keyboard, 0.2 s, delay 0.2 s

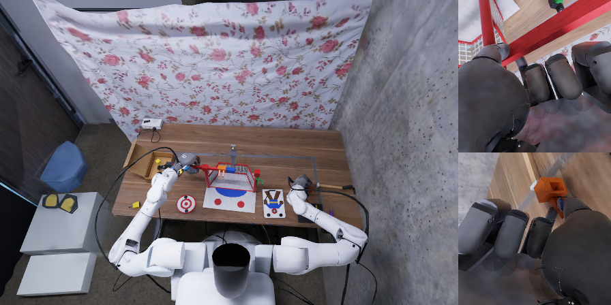R 449 1372 662, 69 72 -6, -11 2 -99, 5, tips -34 -154 230, -35 -167 231, -13 -139 139, 5 -144 129, 24 -149 124. L -184 1190 717, 27 95 14, -5 -13 99, 9, tips -50 159 220, -51 177 222, -25 148 130, -6 152 122, 13 163 111. Camera 1426, -1 82 57, 100 1 0

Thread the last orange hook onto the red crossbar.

R> a38 r39 w1 q7 j1 x5 L> x9
